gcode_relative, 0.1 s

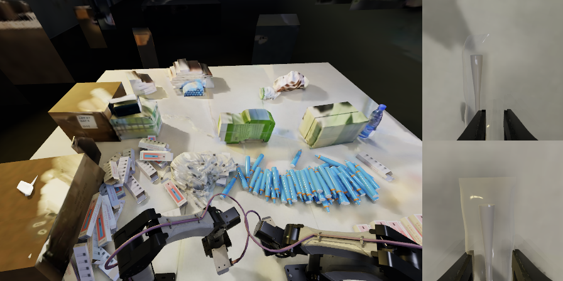R 118 -174 16, 25 5 -97, 19 -98 0, 26. L 84 39 47, -25 -11 -96, -27 96 -3, 12. Camera -98 61 882, 70 -2 -71, -5 -100 -2

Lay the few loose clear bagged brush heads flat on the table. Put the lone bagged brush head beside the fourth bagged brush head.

T1 G91 G1 X0.0 Y0.0 Z0.0 A0.0 B0.0 C0.0 S25.8
T2 G91 G1 X0.0 Y-0.4 Z0.0 A-0.1 B-0.2 C0.0 S12.4
